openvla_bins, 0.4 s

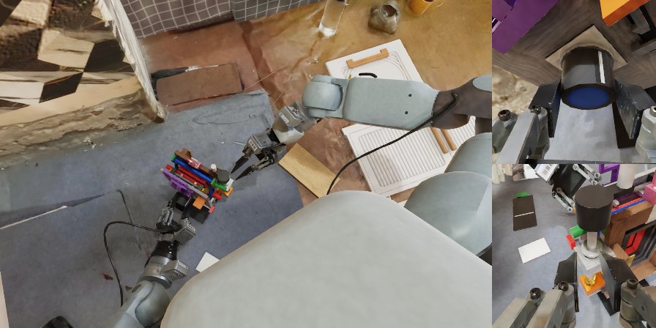R -25 26 985, -69 62 38, -56 -79 25, 21. L -180 100 1058, 15 -76 63, 64 56 53, 43. Camera 1202, 0 -29 -96

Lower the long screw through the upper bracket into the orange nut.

124 103 77 151 133 87 53 128 128 128 128 128 128 74
